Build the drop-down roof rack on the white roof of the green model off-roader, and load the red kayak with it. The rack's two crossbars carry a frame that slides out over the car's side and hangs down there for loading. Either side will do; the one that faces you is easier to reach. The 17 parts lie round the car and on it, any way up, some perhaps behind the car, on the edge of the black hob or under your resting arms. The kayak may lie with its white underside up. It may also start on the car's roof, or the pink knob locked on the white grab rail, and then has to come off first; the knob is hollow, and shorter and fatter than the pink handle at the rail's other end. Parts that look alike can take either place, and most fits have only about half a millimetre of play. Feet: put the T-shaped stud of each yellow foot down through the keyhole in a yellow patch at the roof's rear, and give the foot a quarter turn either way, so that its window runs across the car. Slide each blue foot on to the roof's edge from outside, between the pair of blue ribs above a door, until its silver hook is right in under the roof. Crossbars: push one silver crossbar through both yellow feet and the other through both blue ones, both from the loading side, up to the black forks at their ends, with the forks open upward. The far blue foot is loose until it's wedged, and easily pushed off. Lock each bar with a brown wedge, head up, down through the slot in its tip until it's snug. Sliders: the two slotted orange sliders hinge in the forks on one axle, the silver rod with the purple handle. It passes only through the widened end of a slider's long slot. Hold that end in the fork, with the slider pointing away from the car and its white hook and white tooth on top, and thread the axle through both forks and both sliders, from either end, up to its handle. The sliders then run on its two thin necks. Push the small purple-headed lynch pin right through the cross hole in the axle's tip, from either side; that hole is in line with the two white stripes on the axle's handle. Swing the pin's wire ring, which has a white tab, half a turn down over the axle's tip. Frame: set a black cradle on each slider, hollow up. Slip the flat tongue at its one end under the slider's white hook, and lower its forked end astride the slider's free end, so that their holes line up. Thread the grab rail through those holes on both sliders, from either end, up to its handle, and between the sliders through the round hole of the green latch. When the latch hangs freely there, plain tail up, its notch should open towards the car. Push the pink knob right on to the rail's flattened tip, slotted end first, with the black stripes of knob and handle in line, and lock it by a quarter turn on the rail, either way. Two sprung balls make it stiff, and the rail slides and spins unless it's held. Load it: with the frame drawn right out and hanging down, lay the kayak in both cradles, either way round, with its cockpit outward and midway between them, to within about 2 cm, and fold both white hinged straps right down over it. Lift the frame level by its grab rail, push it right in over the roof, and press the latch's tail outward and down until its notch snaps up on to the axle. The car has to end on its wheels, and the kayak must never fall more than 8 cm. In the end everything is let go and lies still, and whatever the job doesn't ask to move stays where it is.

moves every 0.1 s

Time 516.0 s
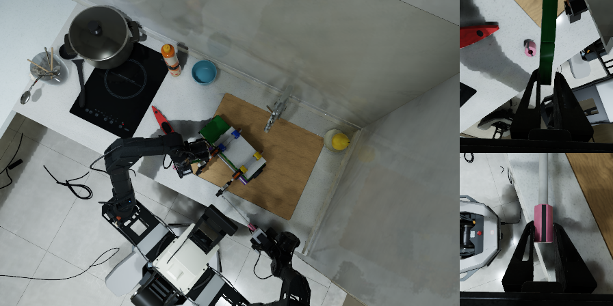C581 R525851228447563557572498569018 L456826289495600498529499404011

L486491478502519507490
L491501482503518508490
L497510483503518508490
L501519483503518509490
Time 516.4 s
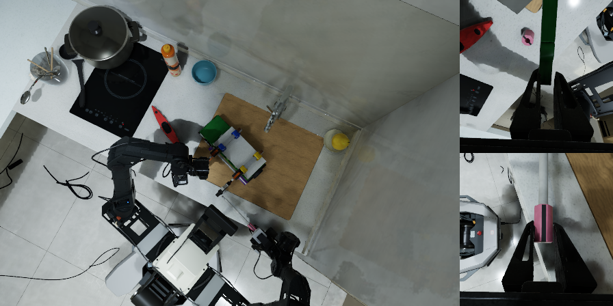C581 R525851228447563557572498569018 L454827283486599505505506400011

L503523483503518510490
L503524483504518510490
L503524483504518510490
L501523483504518509490
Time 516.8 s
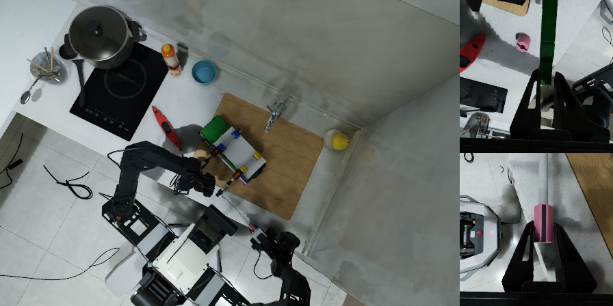C581 R525851228447563557572498569018 L455835277477596515480511403011

L501523484504518508490
L507522482505519507490
L513521481506519505490
L523517481505515500490
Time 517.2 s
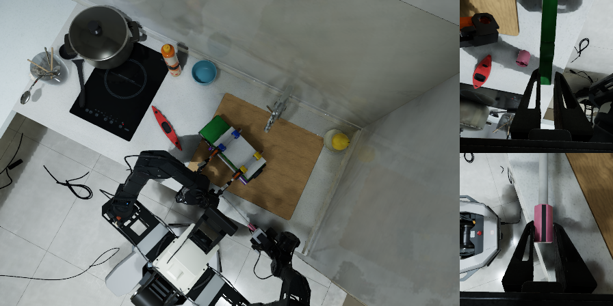C581 R525851228447563557572498569018 L458842270477593528457516411011

L529513482503511497490
L534511483503509495490
L521507490502505497490
L520507488502505497490
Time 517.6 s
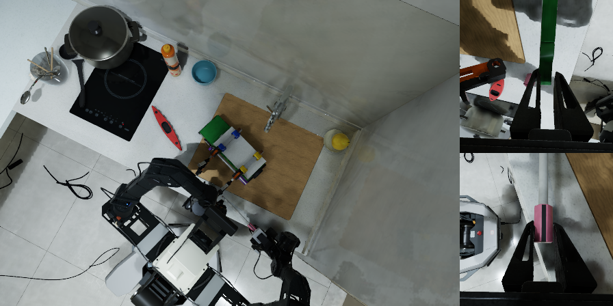C581 R525851228447563557572498569018 L469845265486593534449523417011

L526506486503506495490
L528507483502506494490
L521507487501505496490
L516505490502504497490
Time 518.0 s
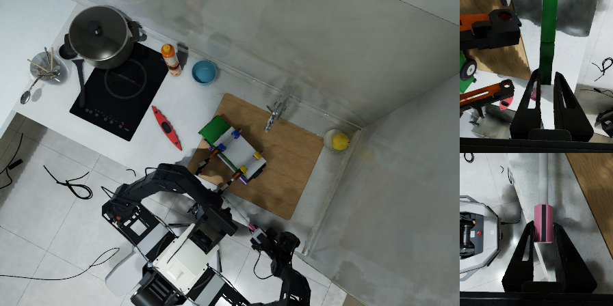C581 R525851228447563557572498569018 L477847261494593537446528421011

L514504491502503497490
L512504490501502498490
L510503493501502498490
L508502495
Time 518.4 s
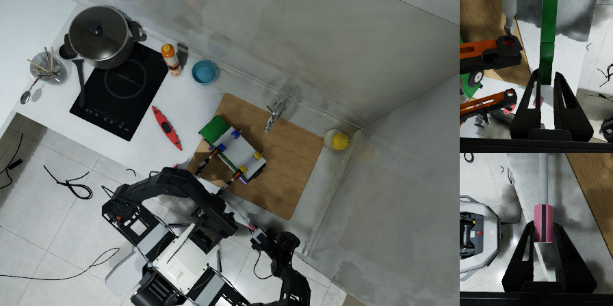C581 R525851228447563557572498569018 L482848257499592539445532423011

L507502495501502499490
L507502495
L507502495500502499490
L507502496501502499490
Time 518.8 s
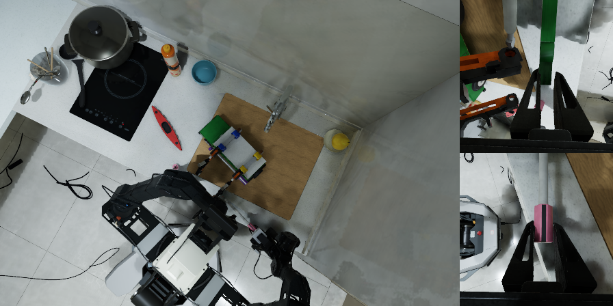C581 R525851228447563557572498569018 L485848255501592540443534425011

L504501498
L501501499
hold
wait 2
R499500502
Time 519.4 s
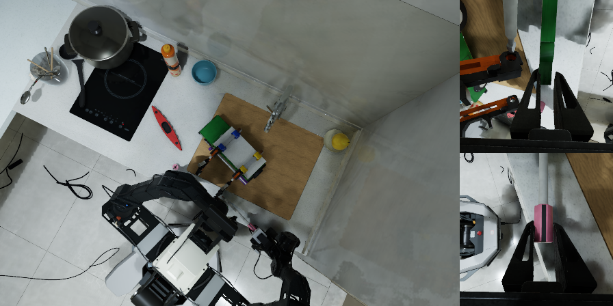C581 R525851228447563557572498569018 L485849255502591541443534425011

R498500505499500501490
R497500506
R497500506
R496500506
